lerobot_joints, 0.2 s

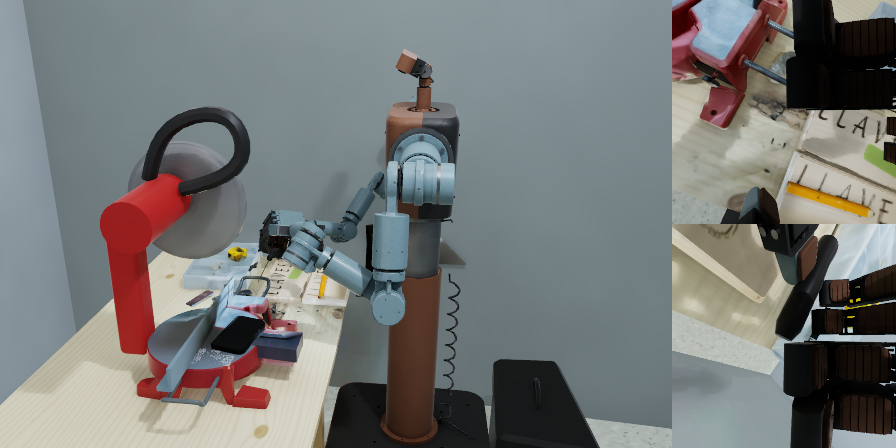R joints 126 -84 -2 48 -97 -59 -52, 482 -103 51, 40 -11 -91, -92 -7 -39, 15, tips -73 -79 103, -73 -108 109, -46 -108 101, -14 -82 62, 6 -92 53. L joints -90 -76 -95 120 -72 -74 -120, 332 170 133, -7 26 -96, 74 -63 -22, 122, tips -79 55 119, -107 191 103, -83 204 99, -12 82 61, 8 91 53. Camera -7 1768 850, 13 -93 -34, -99 -14 0
{"right_j1.pos": 125.7, "right_j2.pos": -83.6, "right_j3.pos": -2.5, "right_j4.pos": 47.7, "right_j5.pos": -96.9, "right_j6.pos": -59.4, "right_j7.pos": -52.3, "right_grip.pos": 11, "right_thumb_x.pos": -73.2, "right_thumb_y.pos": -79.1, "right_thumb_z.pos": 102.7, "right_index_x.pos": -72.6, "right_index_y.pos": -107.9, "right_index_z.pos": 109.4, "right_middle_x.pos": -46.2, "right_middle_y.pos": -108.2, "right_middle_z.pos": 101.5, "right_ring_x.pos": -14.1, "right_ring_y.pos": -81.6, "right_ring_z.pos": 62.2, "right_little_x.pos": 5.5, "right_little_y.pos": -91.9, "right_little_z.pos": 53.1, "left_j1.pos": -90.0, "left_j2.pos": -76.1, "left_j3.pos": -94.5, "left_j4.pos": 119.6, "left_j5.pos": -72.2, "left_j6.pos": -74.2, "left_j7.pos": -119.8, "left_grip.pos": 83, "left_thumb_x.pos": -79.3, "left_thumb_y.pos": 54.6, "left_thumb_z.pos": 118.6, "left_index_x.pos": -107.1, "left_index_y.pos": 190.7, "left_index_z.pos": 103.2, "left_middle_x.pos": -82.6, "left_middle_y.pos": 203.9, "left_middle_z.pos": 98.8, "left_ring_x.pos": -12.1, "left_ring_y.pos": 82.4, "left_ring_z.pos": 61.0, "left_little_x.pos": 8.4, "left_little_y.pos": 91.4, "left_little_z.pos": 52.9}

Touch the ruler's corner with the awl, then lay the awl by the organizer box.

{"right_j1.pos": 125.8, "right_j2.pos": -84.4, "right_j3.pos": -2.8, "right_j4.pos": 46.6, "right_j5.pos": -96.9, "right_j6.pos": -59.5, "right_j7.pos": -51.8, "right_grip.pos": 0, "right_thumb_x.pos": -73.0, "right_thumb_y.pos": -78.7, "right_thumb_z.pos": 103.0, "right_index_x.pos": -72.5, "right_index_y.pos": -107.6, "right_index_z.pos": 109.3, "right_middle_x.pos": -46.2, "right_middle_y.pos": -108.3, "right_middle_z.pos": 101.5, "right_ring_x.pos": -14.0, "right_ring_y.pos": -81.3, "right_ring_z.pos": 61.6, "right_little_x.pos": 5.5, "right_little_y.pos": -91.8, "right_little_z.pos": 52.8, "left_j1.pos": -89.4, "left_j2.pos": -75.8, "left_j3.pos": -95.0, "left_j4.pos": 120.1, "left_j5.pos": -72.7, "left_j6.pos": -74.0, "left_j7.pos": -119.6, "left_grip.pos": 84, "left_thumb_x.pos": -79.2, "left_thumb_y.pos": 54.9, "left_thumb_z.pos": 118.5, "left_index_x.pos": -106.7, "left_index_y.pos": 190.1, "left_index_z.pos": 103.6, "left_middle_x.pos": -82.3, "left_middle_y.pos": 203.2, "left_middle_z.pos": 99.2, "left_ring_x.pos": -12.1, "left_ring_y.pos": 82.4, "left_ring_z.pos": 61.0, "left_little_x.pos": 8.4, "left_little_y.pos": 91.4, "left_little_z.pos": 52.8}
